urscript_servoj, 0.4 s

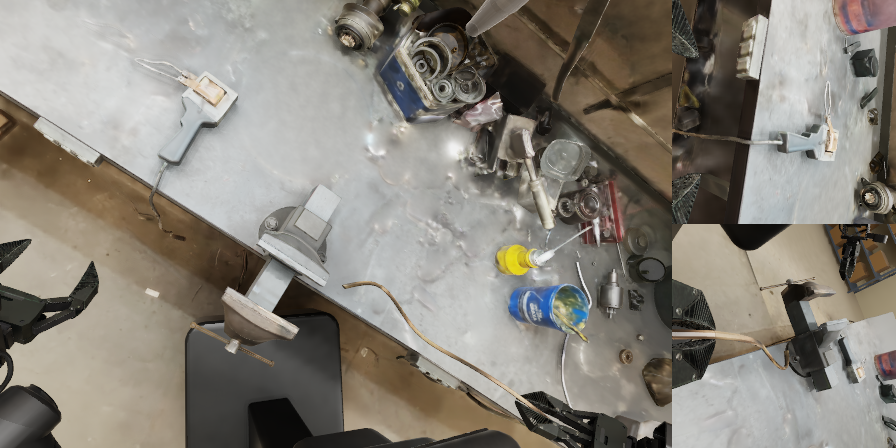R joints 129 -19 -65 -134 -62 -29 69, 54 -339 255, 43 72 -54, 70 -65 -32, 8. L joints 18 21 45 -131 -3 56 -70, 374 437 128, 74 -33 -59, -39 -92 3, 95. Camera 311 219 905, 12 -31 -94, -4 -95 30
servoj([2.2473, -0.3235, -1.1398, -2.3426, -1.0841, -0.5091, 1.1959]) # right
rq_move(234) # right
servoj([0.3167, 0.3700, 0.7846, -2.2948, -0.0572, 0.9699, -1.2281]) # left
rq_move(0) # left

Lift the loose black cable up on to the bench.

servoj([2.1392, -0.4318, -1.2033, -2.5044, -1.2036, -0.3373, 0.8127]) # right
rq_move(255) # right
